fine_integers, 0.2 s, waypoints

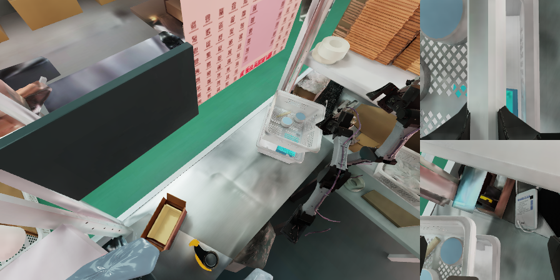R 130 -394 498, 52 -77 -38, -83 -35 -43, 87. L 260 -270 256, 54 -60 -59, -84 -32 -45, 12. Camera 255 707 1260, 36 -36 -86, -71 -70 -1
12968,-39419,49792,17957,-15981,15676,8700,26041,-27015,25575,20542,-17680,13577,1194

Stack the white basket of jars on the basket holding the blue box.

12966,-39422,49808,17932,-15965,15693,8700,25323,-26226,24210,20427,-17123,13411,0
